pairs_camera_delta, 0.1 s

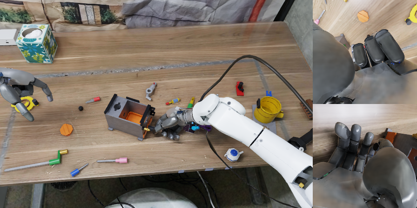R -6 98 955, -93 24 28, 25 -15 96, 14, tips -75 151 231, -75 176 229, -92 134 186, -105 129 162, -107 127 139. L -362 16 788, 15 85 50, 14 -52 84, 91, tips -84 109 216, -86 220 218, -36 153 135, -15 154 131, 1 157 123. Camera 876, 0 -55 -84

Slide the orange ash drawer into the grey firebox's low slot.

R: position x=-1 y=+0 z=+0 grip=+10 thumb thumb_x=+1 thumb_y=-3 thumb_z=+2 index index_x=+0 index_y=+2 index_z=+1 | L: position x=+0 y=+0 z=+0 rotation rx=+0.0 ry=-0.1 rz=+0.0 grip=+3 thumb thumb_x=+0 thumb_y=+0 thumb_z=+0 index index_x=+0 index_y=+0 index_z=+0
